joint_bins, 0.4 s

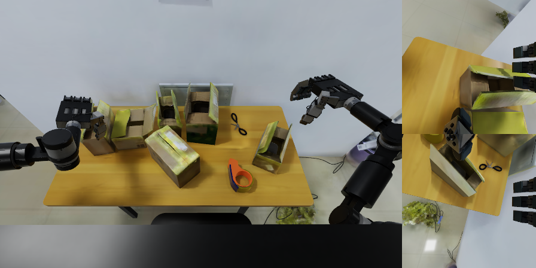R joints 108 -79 -35 -96 51 64 -62, 568 -424 273, -17 7 -98, -90 40 19, 114, tips -111 -40 144, -162 -174 131, -136 -195 131, -109 -214 123. L joints -127 -27 -13 114 30 -92 98, 540 473 198, -20 21 -96, 57 82 6, 114, tips -109 43 144, -160 173 129, -134 194 129, -107 213 121. Torso joints 27. Base. Head 0 54. Camera 42 2 860, 58 0 -81, 0 -100 0

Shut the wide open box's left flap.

128 128 128 128 128 128 128 255 128 128 128 128 128 128 128 128 128 128 128 128 126 117 127 127 128 123 138 255 128 128 128 128 128 128 128 128 128 128 128 128 128 128 128 128 128 128
